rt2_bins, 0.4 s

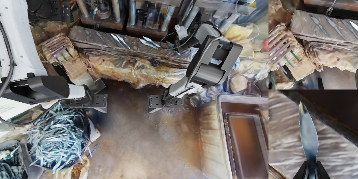R 319 -292 598, 33 18 -93, 44 -90 -1, 11. L 273 278 831, 50 2 -87, 1 -100 -1, 98. Camera -136 -4 1216, 29 -5 -96, 0 -100 5

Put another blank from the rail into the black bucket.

0 123 126 140 129 128 128 255 128 128 128 128 128 128 0
